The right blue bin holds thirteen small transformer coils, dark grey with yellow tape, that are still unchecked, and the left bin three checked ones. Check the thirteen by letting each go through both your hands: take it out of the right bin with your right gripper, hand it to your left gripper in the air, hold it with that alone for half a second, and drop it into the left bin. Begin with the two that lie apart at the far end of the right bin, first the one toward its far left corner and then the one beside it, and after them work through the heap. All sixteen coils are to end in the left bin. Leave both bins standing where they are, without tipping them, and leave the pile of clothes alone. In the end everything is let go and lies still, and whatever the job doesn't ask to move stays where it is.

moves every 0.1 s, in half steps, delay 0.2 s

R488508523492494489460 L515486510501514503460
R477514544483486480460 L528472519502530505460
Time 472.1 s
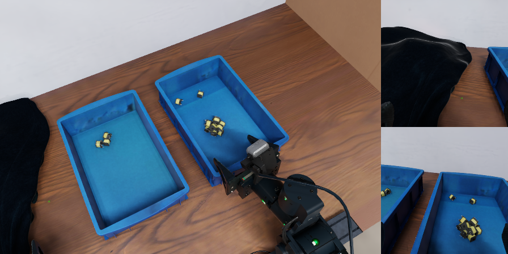C558 R522663334443509582582496557092 L414664279453512587587492548092

R466526561475480471467 L547458536503542508475
R458504564483476473485 L564444547503548511493
R460480551494476481493 L562442541505542512500
R460480556498478483500 L564444547505540512500
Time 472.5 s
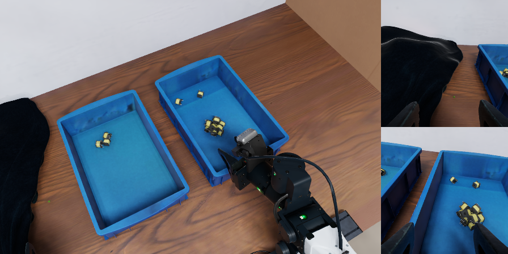C558 R519670342443528577579496561042 L417663282462513592592493539049

R457482566497478480500 L564446551507540513500
R461478566499480484500 L558450548505536512500
R460486567496480482500 L557458550503534511500
R458488568494478481500 L561458556505536512500
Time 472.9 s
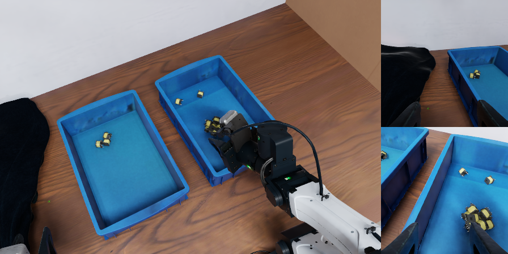C558 R513674351439544567572494569039 L426658289481511598598495519047

R461486566496480482500 L554460553505534512500
R460486569498478483500 L553468555506534510500
R457490574496478482500 L559468560508538511500
R458490568497480485500 L555470555506534510500
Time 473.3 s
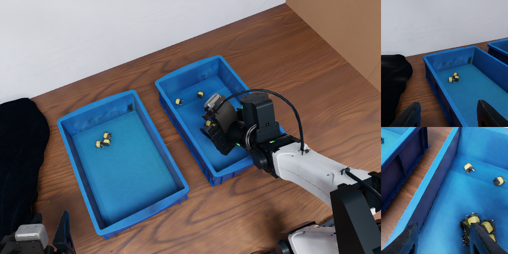C558 R508677360440557556565494576039 L434656297497511599600499503047

R457492570496478482500 L558476557506536510500
R455494574494478481500 L560476563508538511500
R457492570497478485500 L555472558508536511500
R454494571497478485500 L555482558506538510500
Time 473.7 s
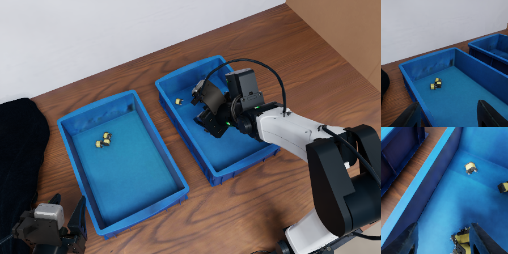C558 R504680371444570544558495581039 L442656306513512598599501486047

R451500573494476481500 L561478561511540510500
R452498570497478485500 L556482556511538510500
R454502571498478483500 L560488558509540509500
R456506572495478479500 L563488562511542510500
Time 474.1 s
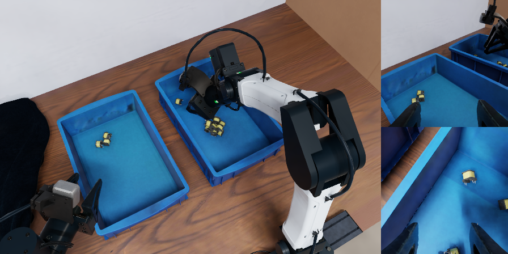C558 R499683381448579531550498587039 L449657316529512595595504470047

R458504568498480483500 L556488556509538509500
R460514565496480482500 L557492555509540509500
R462520564493480478500 L562492559511542510500
R463520562498480483500 L556492554511538510500
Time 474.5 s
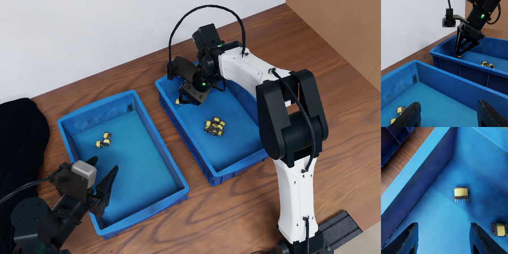C558 R494686390455587519542502591039 L456659325545513588589506454047

R473522543505486491500 L554494548511538510500
R484518523506490497500 L548494545511538508500
R487512511507494499500 L548500543510536507500
R487506511506494501500 L539500529508530506500
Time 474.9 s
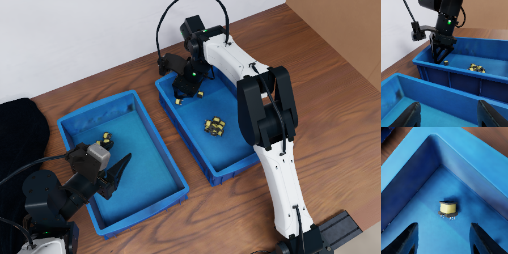C558 R491692397462592510535504593039 L463660334559513580579510440047

R487506507504496500500 L535496523506528505500
R490508502 L530494520506524505500
R490508502 L530494520509524505500
R488508501 L527496518509522505500
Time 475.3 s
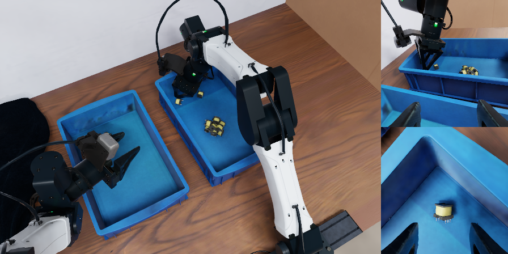C558 R490692398462592512535502594039 L467662340568514572571512431047

R488508501 L525498517507520504500
R491506500 L524496515505518503500
R495504502 L524494515505518503500
R498498504 L522494514505518503500
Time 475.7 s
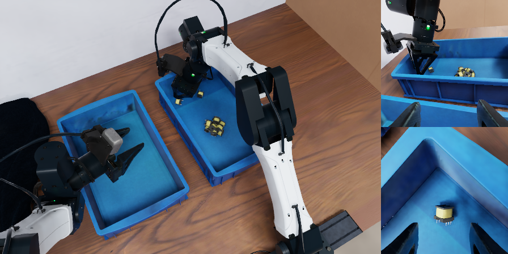C558 R490693398462592512534502594039 L469663342572514568566513426047

R500496504 L519494512505514503500
R498496504 L515494506505512503500
R498496504 L513492505506510501500
R498496504 L512492504506508501500
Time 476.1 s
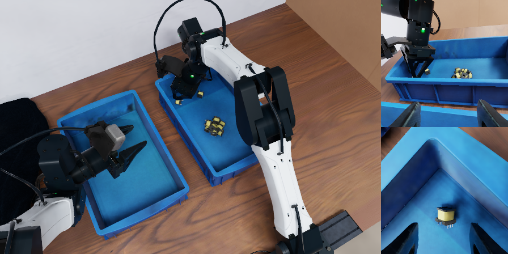C558 R489694398462592511533502594039 L470663344576515564562514423047

R498496504 L511494506506506501500
R498496504 L511492506506506501500
L510492503506506501500
L506492501504504500500
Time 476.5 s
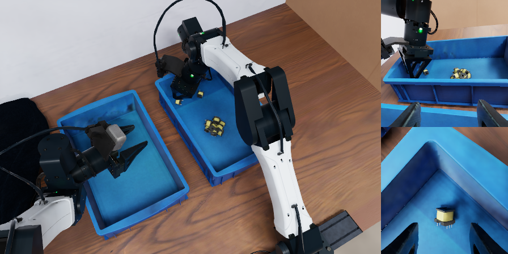C558 R489693398462592512533501594039 L471663344577515563561514422047

L504496502
hold
hold
hold
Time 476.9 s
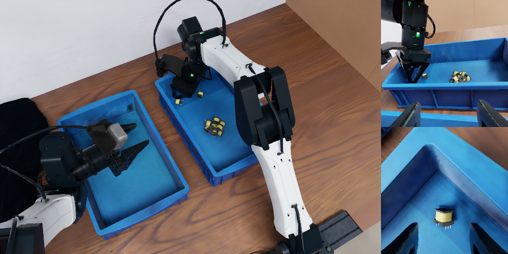C558 R489693399462592512533501594039 L472662344578514561559516421047

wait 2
R504518500
R509530500
R513542498
R516544486492502498500
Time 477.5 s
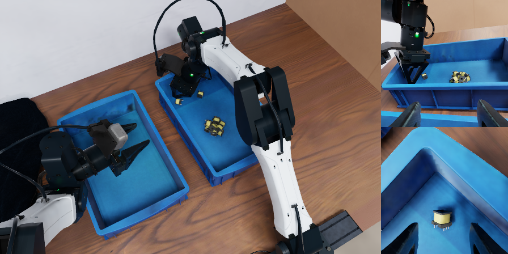C558 R488693400461591514533500594039 L472663345578513561559516421047

R516544486492502498500
R514540487492500498500
R514540487492500498500
R512540486494500499500
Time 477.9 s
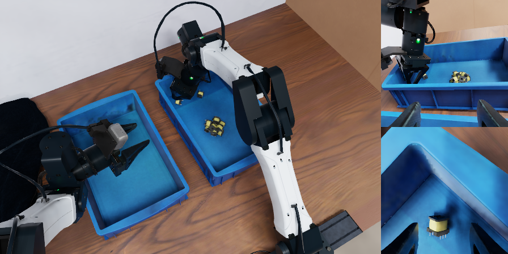C558 R488697400461591515533499594039 L472663345578513561559516421047

R512540486494500499500
R513538484492500498500
R512534486492500498500
R512530486492500498500
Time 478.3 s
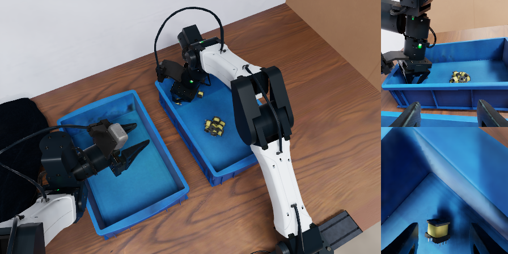C558 R488700400461591515533499594039 L472663345578513561559516421047

R512526486494500499500
R512522486494500499500
R512520486494500499500
R512516486494500499500
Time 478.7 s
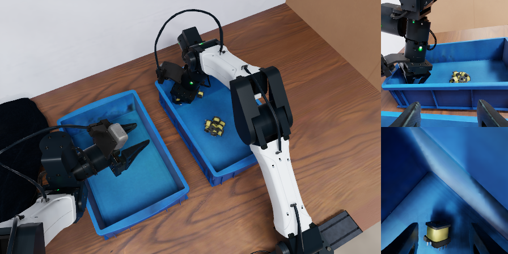C558 R488702400461591514533499594039 L472663345578513561559516421047

R512516486494500499500
R510512489
R506504497
R504498500
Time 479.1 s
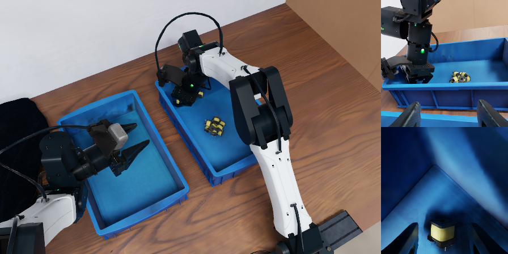C558 R489704399462592512533501594039 L472663345578513561559516421047

R504496502
R502496501
hold
R499496502
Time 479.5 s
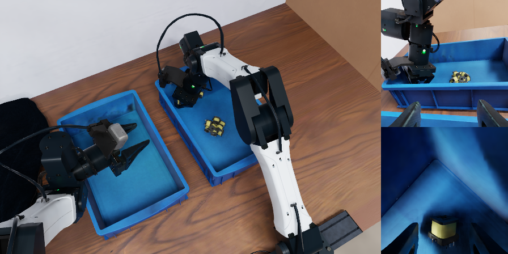C558 R490704398462592512533502594039 L472663345578513561559516421047

R499496502
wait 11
R499496502501500498471
R499498502500500500471
R499496502502500501487
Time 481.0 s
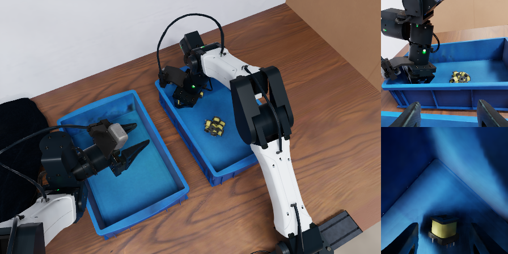C558 R490704398461592511533502594031 L472663345578513561559516421047

hold
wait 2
R509472496488510501505
R519448490476520503500
R522424489474526507500
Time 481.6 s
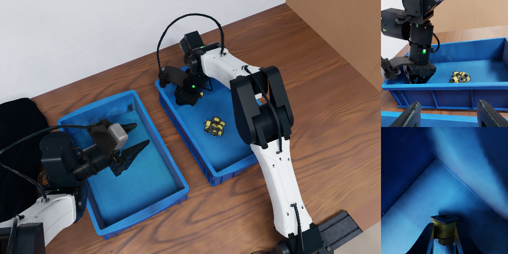C558 R490704398462592510533503594014 L472663345578513561559516421047

R521420486478528509500
R517428475478526509500
R515420467480526508500
R513404462484526510500
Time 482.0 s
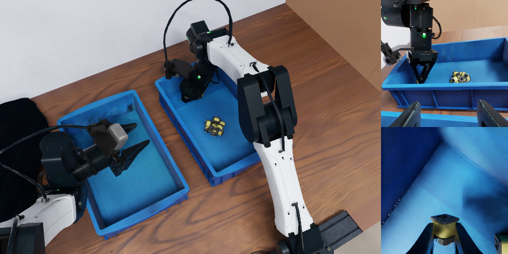C558 R495696394463593499543517589014 L472663345578513561559516421047

R518396457486526511500
R511420470491520509500
R515438458485520508500 L519508516
R521452443475522505500 L539518534
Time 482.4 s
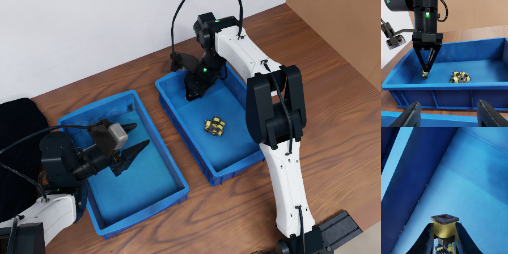C558 R498684388461592495552527581014 L472663345578513561559516421047

R524452436470524505500 L549524544
R523442442474524507500 L552526547
R521438441476526508500 L551522554
R521442441476524508500 L553518555
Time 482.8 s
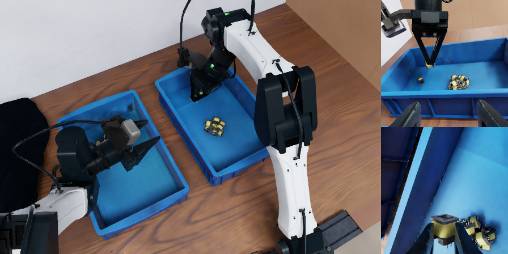C558 R502676381459590488558536573014 L479665349579513559557517420047

R512460459482518504500 L555518555
R503478477489512503500 L552516552
R498492486492508503500 L544514545
R498496487495506502500 L534514538496496500500
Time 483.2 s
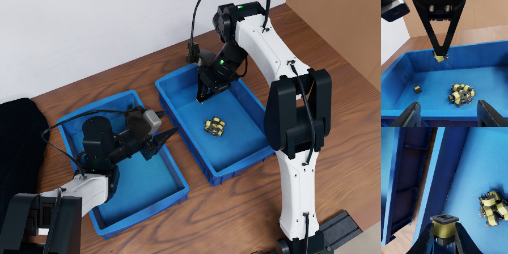C558 R505669374455588484564544563014 L489668358580513559557518420047

R500496487495504502500 L517512524496496500500
R500494487496504500500 L514510521
R500492491 L513510518
R500492496 L518512518
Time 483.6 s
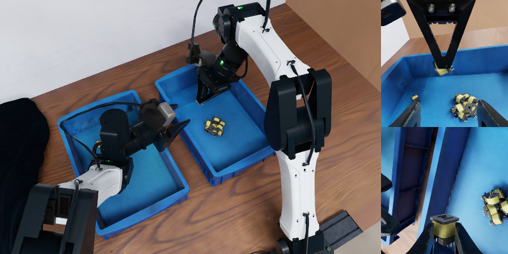C558 R505669374455587483565546561014 L496670363579513560558518420047

R499496497 L517512515
L513512514
L511510513
L511510513
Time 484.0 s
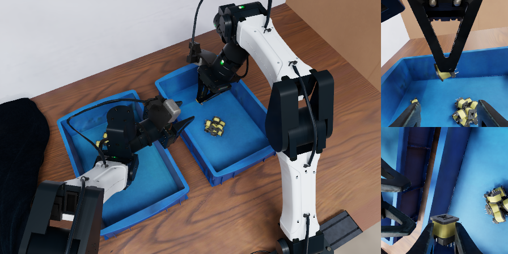C558 R505668373454587483566546560014 L498670366579513560558518420047

L512510511
L507510508
L503510504
L499508502
